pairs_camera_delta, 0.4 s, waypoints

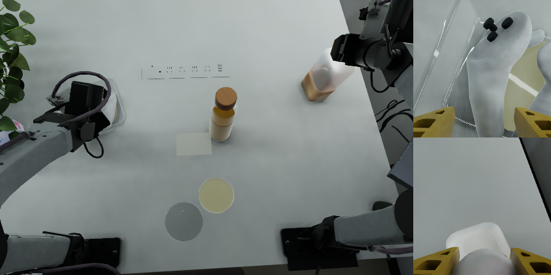R 361 -227 639, 6 -42 91, 99 13 -1, 40. L -343 -41 715, -42 -12 90, 75 -60 27, 49. Camera 719, 3 -34 -94

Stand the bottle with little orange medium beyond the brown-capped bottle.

R: position x=+1 y=+2 z=+0 rotation rx=-0.6 ry=+0.5 rz=-0.1 grip=-40 | L: position x=+0 y=-13 z=-19 rotation rx=+1.3 ry=-0.3 rz=-0.6 grip=-1
